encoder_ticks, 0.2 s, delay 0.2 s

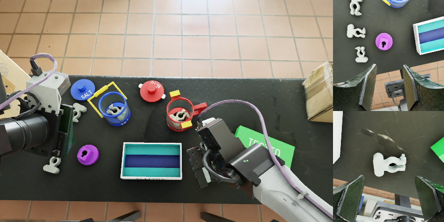R joints 34 75 43 -44 3 13, 182 -108 56, 24 9 -97, 36 -93 0, 84. L joints 16 68 76 -72 15 27, 229 264 230, 48 -13 -87, -25 -97 1, 43. Camera 102 30 702, 38 1 -93, 1 -100 0
2438,2901,2543,1546,2083,2194,84,2228,2818,2909,1226,2219,2350,43

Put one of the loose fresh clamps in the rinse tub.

2440,2904,2543,1546,2086,2194,85,2233,2814,2914,1243,2211,2326,43
